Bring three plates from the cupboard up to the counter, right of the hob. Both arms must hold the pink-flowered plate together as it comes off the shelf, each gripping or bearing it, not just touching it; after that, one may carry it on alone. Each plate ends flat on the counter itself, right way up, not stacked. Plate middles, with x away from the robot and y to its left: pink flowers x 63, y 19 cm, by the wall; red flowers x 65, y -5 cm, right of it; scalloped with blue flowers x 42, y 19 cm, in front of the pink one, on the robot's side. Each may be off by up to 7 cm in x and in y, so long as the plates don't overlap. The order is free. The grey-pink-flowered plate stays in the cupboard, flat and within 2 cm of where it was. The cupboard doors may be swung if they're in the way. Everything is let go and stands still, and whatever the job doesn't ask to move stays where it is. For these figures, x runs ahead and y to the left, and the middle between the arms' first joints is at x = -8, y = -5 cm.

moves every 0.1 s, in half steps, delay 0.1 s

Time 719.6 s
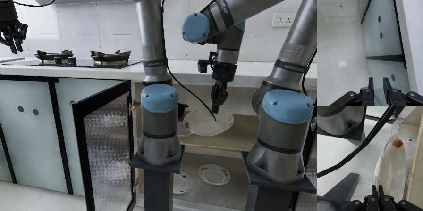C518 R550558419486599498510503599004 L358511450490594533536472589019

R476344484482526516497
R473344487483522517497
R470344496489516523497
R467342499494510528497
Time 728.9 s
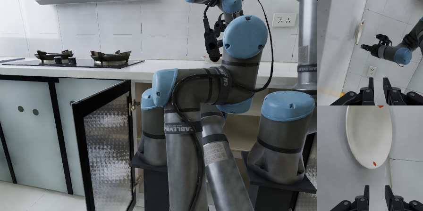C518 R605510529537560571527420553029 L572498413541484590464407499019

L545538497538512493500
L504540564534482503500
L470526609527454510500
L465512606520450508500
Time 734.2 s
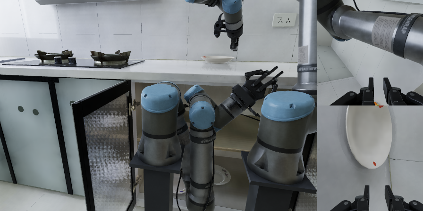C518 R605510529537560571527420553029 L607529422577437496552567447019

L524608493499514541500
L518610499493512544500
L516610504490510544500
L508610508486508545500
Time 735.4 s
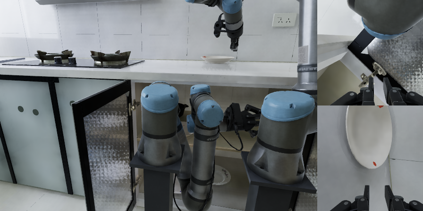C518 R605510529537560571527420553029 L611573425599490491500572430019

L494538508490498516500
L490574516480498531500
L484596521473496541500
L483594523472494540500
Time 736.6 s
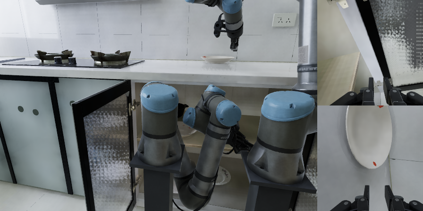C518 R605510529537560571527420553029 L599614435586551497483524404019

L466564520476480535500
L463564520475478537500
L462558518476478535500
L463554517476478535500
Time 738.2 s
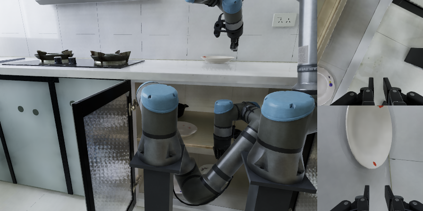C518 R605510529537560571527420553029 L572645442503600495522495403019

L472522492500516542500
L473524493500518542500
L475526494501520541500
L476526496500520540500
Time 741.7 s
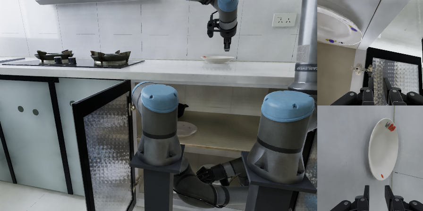C518 R582510517522561576510421560029 L543681466409541498507511401019

R374504420497456503500
R373504412497452508500
R371506408497452511500
R375508404499450513500
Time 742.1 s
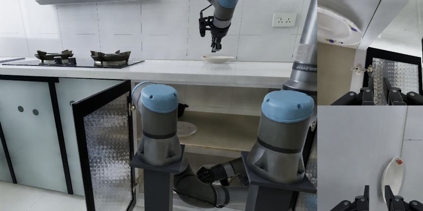C518 R562511503499563578497422563029 L542681466409541498507511401019

R377510400497448514500
R381512395499446516500
R382514391497446517500
R387518387499446518500
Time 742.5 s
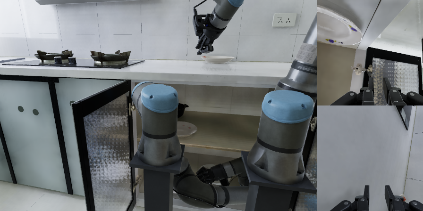C518 R540513484468562572484422560029 L542681466409541498507511401019

R388522386497448517500
R397532386497448517500
R399542383497448514500
R416566391499452510500
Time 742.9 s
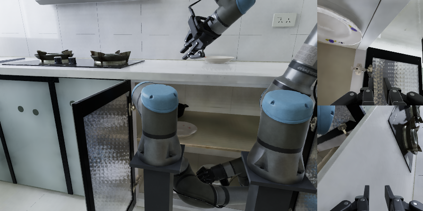C518 R521518463440558555474420555029 L542681466409541498507511401019

R425582400499456504500
R449612424499466499500
R462628439500474494500
R483646460501484490500
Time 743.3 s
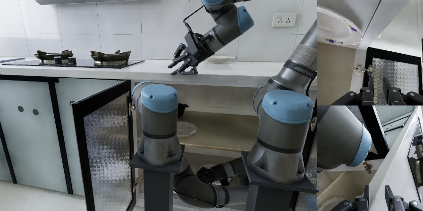C518 R509540447428558538461421547029 L542681466409541498507511401019

R493648473503488489500
R508648492501496490500
R514644500500502492500
R523636520497514497500
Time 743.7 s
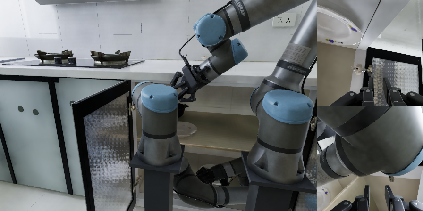C518 R510563445430561537456423545029 L542681466409541498507511401019

R528632534496524501500
R534624554493534510500
R535620561490540516500
R537608568489542523500
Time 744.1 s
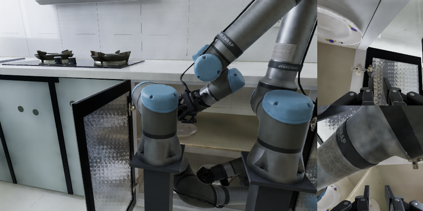C518 R515586453435560547469423555029 L542681466409541498507511401019

R537600565490542524500
R535586566492540525500
R533582564493538524500
R528572565496534524500
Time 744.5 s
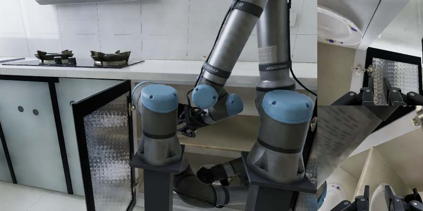C518 R522605467440551562501424564029 L542681466409541498507511401019

R523566562497530523500
R514556559499526518500
R507550555499522516500
R501530533499514510500
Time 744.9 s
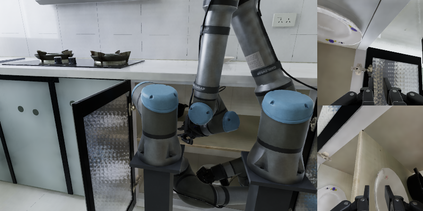C518 R524614477445546570519425564029 L542681466409541498507511401019

R501512513500506506500
hold
hold
hold
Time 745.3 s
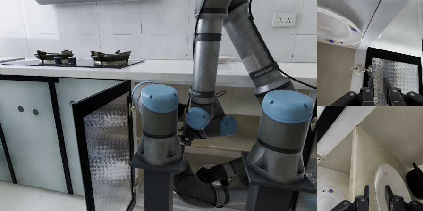C518 R524615478446544571522426563029 L542681466409541498507511401019

hold
R503506514499500499506
R504512530500500497506
R501512538500500497506
R497512531
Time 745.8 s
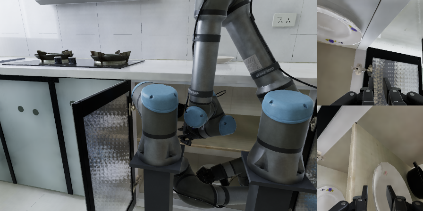C518 R525617483446545571521425563035 L542681466409541498507511401019

R496508527
R497508523
R497504517
R497504511
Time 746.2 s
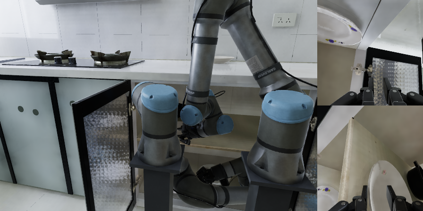C518 R524618487446545571521425563035 L542681466409541498507511401019

R497502506500500500489
R500502503500500500489
R500500500499500501489
hold
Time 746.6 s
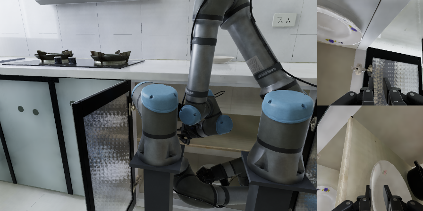C518 R524619487446545571521426564024 L542681466409541498507511401019

hold
hold
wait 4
R500500500500500500490
R500500500500500500490
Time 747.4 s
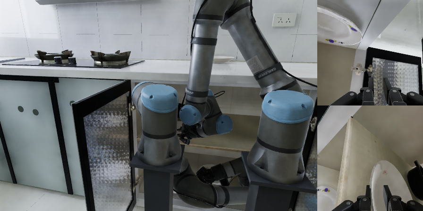C518 R524619487446545571521426564019 L542681466409541498507511401019

R500500500500500500491
hold
hold
hold
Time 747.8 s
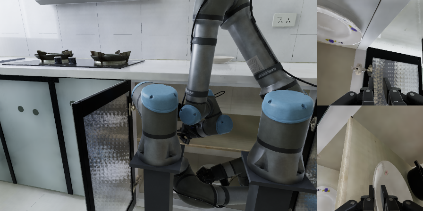C518 R524619487446545571521426564015 L542681466409541498507511401019

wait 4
R500500500500500500490
R500500500500500500490
R500500500500500500490
hold
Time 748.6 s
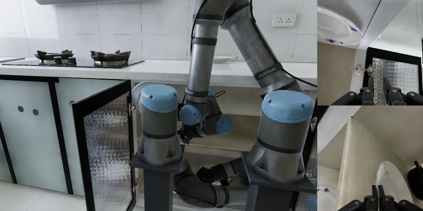C518 R524619487446545571521426564005 L542681466409541498507511401019

hold
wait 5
R500500500500500500490
hold
hold
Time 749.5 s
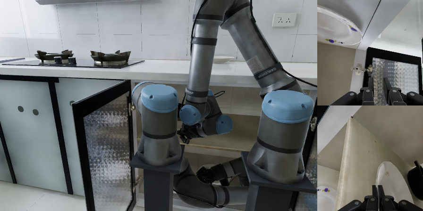C518 R524619487446545571521426564004 L542681466409541498507511401019

hold
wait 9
R510502493 L518522490494516494507
R518504484501502501497 L537544483492532489507
R530504476 L557528463490540482507
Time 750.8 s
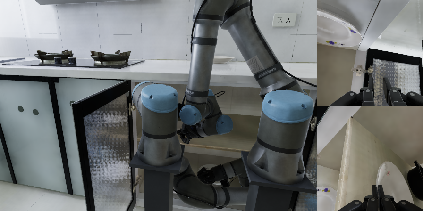C518 R525618486446545571522426563004 L545684464410544505499508400026

R531506472 L562498452489536477500
R534504472499502499497 L559462443490524470500
R531504472 L551450446491514469500
R531502475500504500497 L541438453496502465500
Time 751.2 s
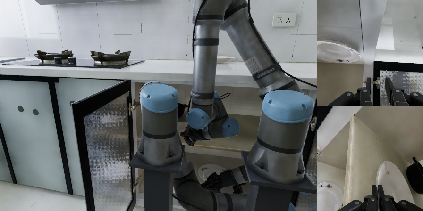C518 R531619481447545572523426563004 L556681455421559516483504402026

R530502476 L538436456494500463500
R518502484 L532436459494498460500
R508502492 L528438460494498460500
L525442466494492460500
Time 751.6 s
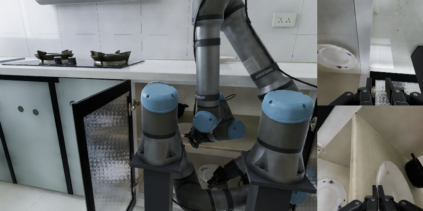C518 R534619479448544573524426562004 L563668447440579513485505401026

L525446472493488462500
L528440472491482463500
L528434469491478463500
L523430466494468472500
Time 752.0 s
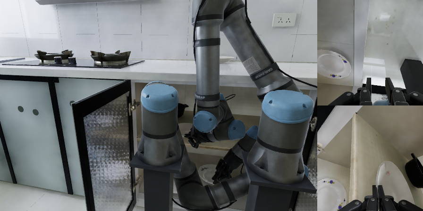C518 R534619478448544573524426562004 L567658442457590504495502400026

L517432469497462480500
L506442477504458496500
L499450484510458504500
L489462492516458516500
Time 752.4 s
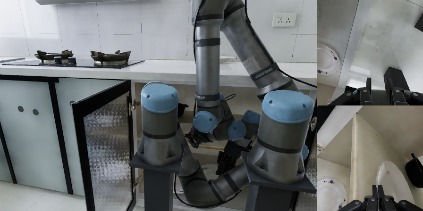C518 R534619478448544573524426562004 L568647437462592496521504402026

L486466497516462518500
L480470506520466523500
L479470513523472525500
L476468527527480530500
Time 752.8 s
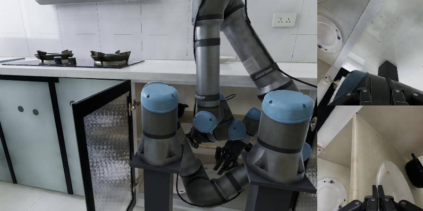C518 R534619478448544573524426562004 L564642438451587497541520411026

L475466537530486532500
L477460554531496531500
L480456565533504532500
L485450578533508530500
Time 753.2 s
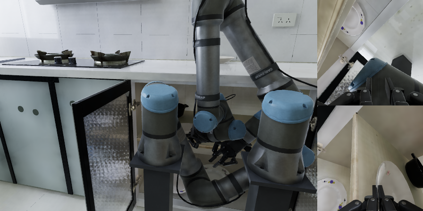C518 R534619478448544573524426562004 L559633449432572513536548420026

L486444582534508525500
L487442581535504518500
L490440578534502514500
L492444571533500510500
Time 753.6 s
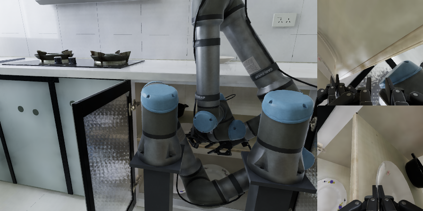C518 R534619478448544573524426562004 L557624461425560527528566430026

L492450565530500510500
L490460558527500507500
L489466554525498506500
L493480533514498503500
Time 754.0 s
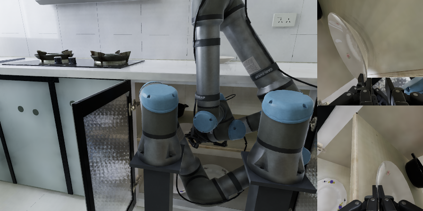C518 R534619478448544573524426562004 L555616473422550537524579444026

L496492513507500501500
hold
hold
hold
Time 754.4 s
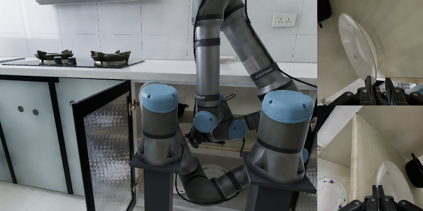C518 R534619478448544573524426562004 L555615474422549538524580445026

hold
L493502510
L487506518
L480510525
L479512524
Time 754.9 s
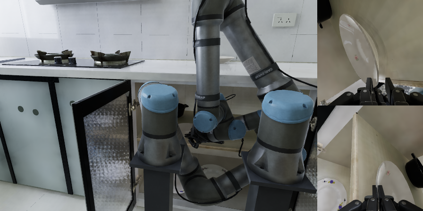C518 R534619478448544573524426562004 L553616477422549539523580445026

L482510521
L484510518
L493508510500500500493
L497508503500498500493
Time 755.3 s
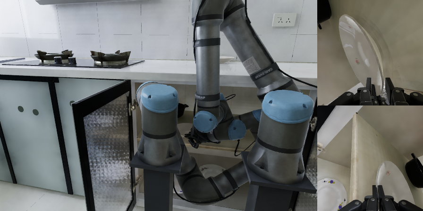C518 R534619478448544573524426562004 L550618480422549539524580445023

L501506496500500500484
L501506496500500500491
L500504497500500500481
L500502500500500500489
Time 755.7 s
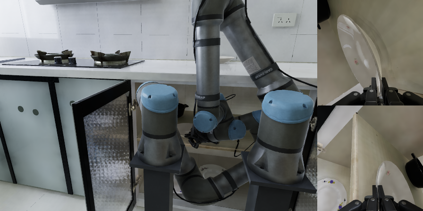C518 R534619478448544573524426562004 L550619480422549538524580446007

L500502500500500500490
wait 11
R501496499 L499494499
R500490497 L500488497
R500480494 L499478496
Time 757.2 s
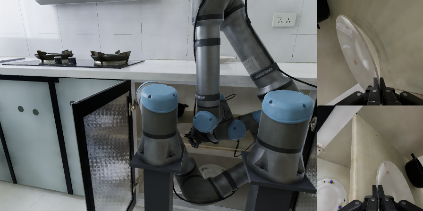C518 R534618478448544573524426562004 L550618479422549539524580446003

R500474492 L499472493
R499464490 L499462490
R500460489 L497458489
R500458489 L497454489
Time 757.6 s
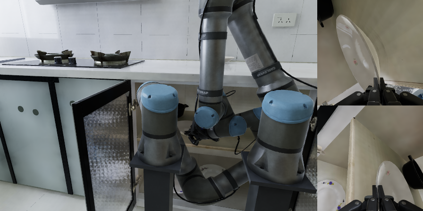C518 R534611476448544573524426562004 L550611478422549539523581445003

R500458489 L497456489
R501468490 L500464492
R501476493 L499474493
R501490496 L500486497
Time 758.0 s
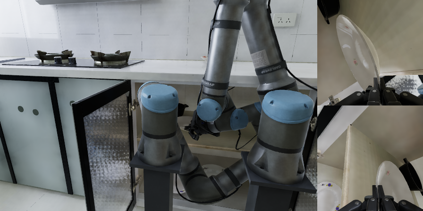C518 R533606475448544573524426562004 L549606476422549539523581445003

R501496499 L500492497
hold
hold
hold
L500498500499498499525
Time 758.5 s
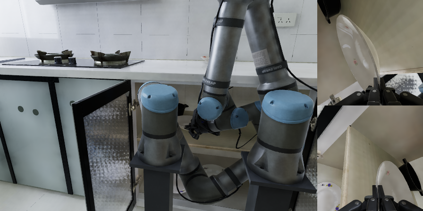C518 R533605475448544573524426562004 L549605476422549539523581446003

L500498500499498499525
L500498500499500501525
L500502500500500500513
hold
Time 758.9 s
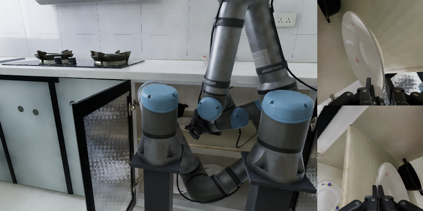C518 R534606475448544573524426562004 L550605476422549538523580445028

hold
hold
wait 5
L517496480
L531490460
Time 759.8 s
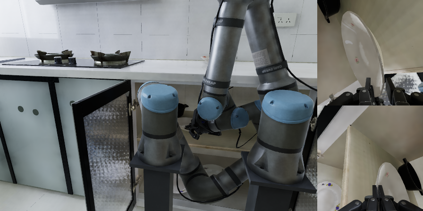C518 R534606475448544573524426562004 L550605475422550538524580445028

L538508439496496496500
L532530433492490492500
L525558426489484483500
L518568425489480480500
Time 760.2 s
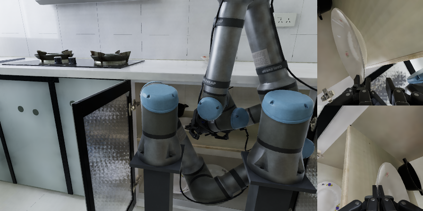C518 R534606475448544573524426562004 L556609463422555531531576443028

L514578426489478475494
L514580429487476470494
L515572436483480463494
L517564441480486460500
